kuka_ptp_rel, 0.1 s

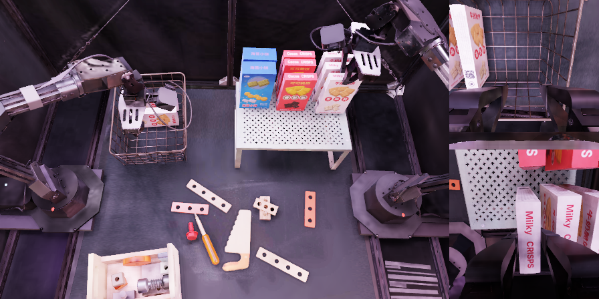R joints -58 -14 3 8 96 -58, 240 -288 304, 0 17 -99, 100 1 0, 20. L joints 37 -11 25 2 77 29, 170 253 169, -1 1 -100, -100 -10 1, 38. Camera -293 8 957, 44 0 -90, 2 -100 1

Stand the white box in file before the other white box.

R: PTP_REL {A1 -0.02, A2 -0.04, A3 0.40, A4 0.00, A5 -0.35, A6 -0.05}
R: GRIP(0.0)
L: GRIP(39.5)
